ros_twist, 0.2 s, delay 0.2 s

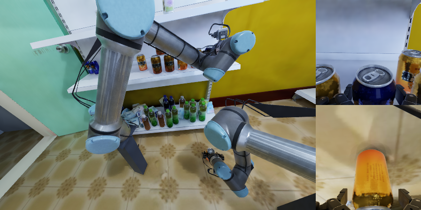R 250 -71 85, 69 11 -71, -16 99 0, 88. L 524 14 790, 90 30 -32, 32 -95 0, 74. Camera -261 41 997, 70 37 -61, 34 -92 -17

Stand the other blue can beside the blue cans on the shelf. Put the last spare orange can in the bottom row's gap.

right_twist: {linear: {x: 0.000, y: 0.000, z: 0.000}, angular: {x: 0.00, y: 0.00, z: 0.00}}
right_gripper: {position: 0.046}
left_twist: {linear: {x: 0.000, y: 0.000, z: 0.000}, angular: {x: 0.00, y: 0.00, z: 0.00}}
left_gripper: {position: 0.033}
